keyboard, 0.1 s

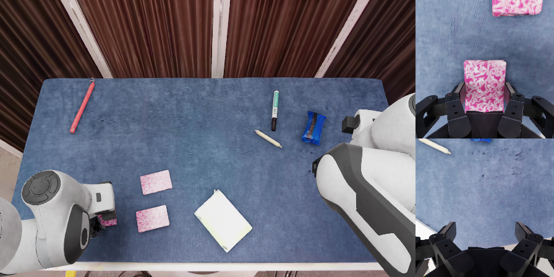R 310 682 197, 0 100 -1, 98 0 -19, 85. L -302 868 139, 0 100 0, 23 0 -97, 53. Camera 884, 1 91 40, 100 -1 0

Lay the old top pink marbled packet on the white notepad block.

L> d6 r9 x40
